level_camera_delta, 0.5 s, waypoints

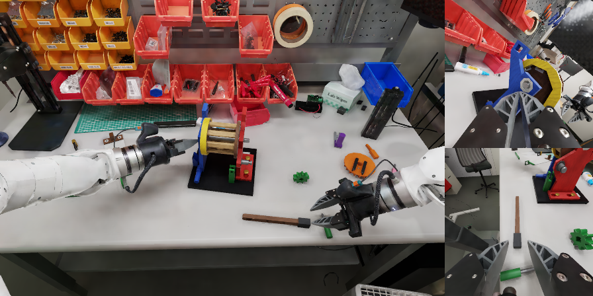R 244 622 325, -69 72 9, 13 0 99, 34. L -79 551 518, 85 16 49, 48 -59 -65, 0. Camera 672, 0 74 67, 100 0 0

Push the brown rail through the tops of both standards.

R474533501499499500495 L500500500500500500500
